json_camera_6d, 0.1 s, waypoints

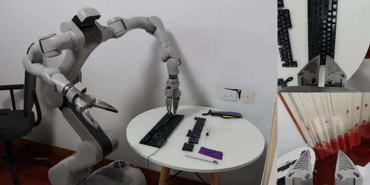R -148 121 1413, 77 51 -39, -63 51 -58, 119. L 216 133 1983, 1 94 34, -91 -14 40, 22. Base. Camera 842, 0 -94 -34
{"right": {"position": [-0.148, 0.121, 1.413], "rotation": [0.097, -0.690, -0.717, -0.632, 0.514, -0.580], "gripper": 0.119}, "left": {"position": [0.216, 0.133, 1.983], "rotation": [-0.424, 0.315, -0.849, -0.906, -0.138, 0.401], "gripper": 0.022}, "base": [0.000, 0.000, 0.000]}

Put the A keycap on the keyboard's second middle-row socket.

{"right": {"position": [-0.149, 0.121, 1.413], "rotation": [0.098, -0.690, -0.718, -0.632, 0.514, -0.580], "gripper": 0.119}, "left": {"position": [0.216, 0.121, 1.973], "rotation": [-0.427, 0.317, -0.847, -0.904, -0.151, 0.399], "gripper": 0.050}, "base": [0.000, 0.000, 0.000]}
